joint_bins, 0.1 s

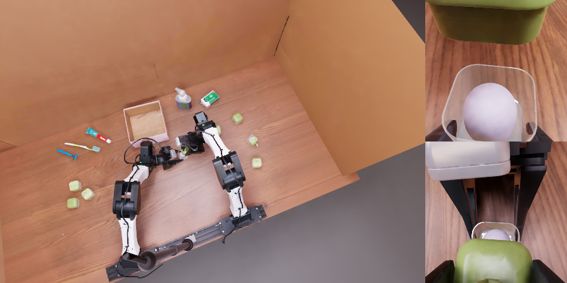R joints 2 120 88 -54 -40 -82, 401 -134 91, 3 64 -76, 100 -9 -3, 47. L joints -24 142 84 4 59 48, 404 -88 12, -7 -91 -41, -100 7 0, 43. Camera 3 -113 1429, 28 -11 -95, -37 -93 0

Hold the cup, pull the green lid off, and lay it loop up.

122 130 130 121 128 119 122 128 128 128 128 128 128 89
